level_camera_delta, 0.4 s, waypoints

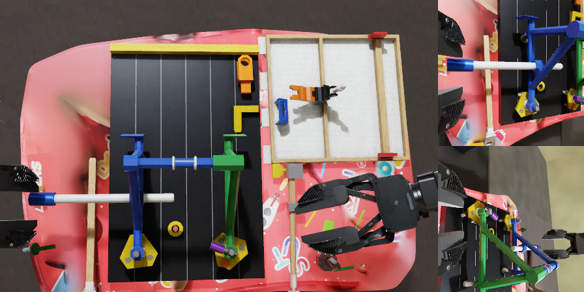R 194 735 -17, -89 39 -22, -18 12 97, 34. L -225 736 10, 48 88 0, 1 0 -100, 41. Camera 858, 8 99 14, 100 -8 0

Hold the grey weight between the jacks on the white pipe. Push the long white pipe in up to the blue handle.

R534496480527484488506 L491499506499499499501
